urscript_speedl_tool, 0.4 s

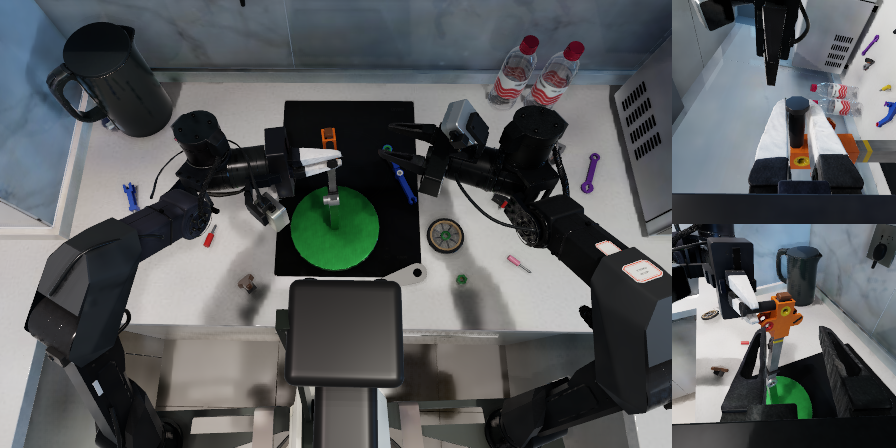R 77 568 317, -92 10 37, 38 2 93, 35. L -12 587 302, 99 -2 12, 4 99 -17, 9. Camera 929, -1 95 32, 100 1 0

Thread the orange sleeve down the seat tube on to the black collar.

speedl(in_tool([0.000, 0.000, 0.000, 0.00, 0.00, 0.00]), a=5) # right
rq_move(167) # right
speedl(in_tool([-0.001, -0.018, -0.003, 0.04, 0.00, 0.05]), a=5) # left
rq_move(255) # left
